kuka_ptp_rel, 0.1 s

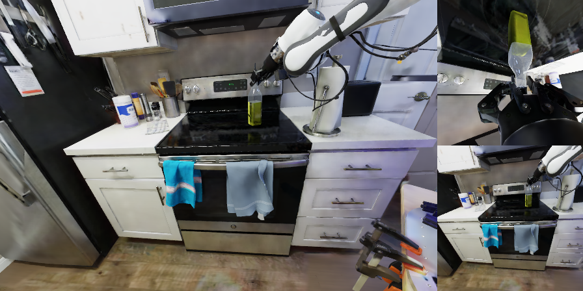R joints -29 16 15 -108 -13 174 11, 771 -178 247, 75 -17 -64, 22 98 0, 37. Camera 302 570 343, 64 -62 -45, -72 -69 -8

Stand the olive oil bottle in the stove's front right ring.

PTP_REL {A1 0.32, A2 0.15, A3 -0.38, A4 -0.17, A5 -0.22, A6 0.34, A7 0.24}
GRIP(0.0)
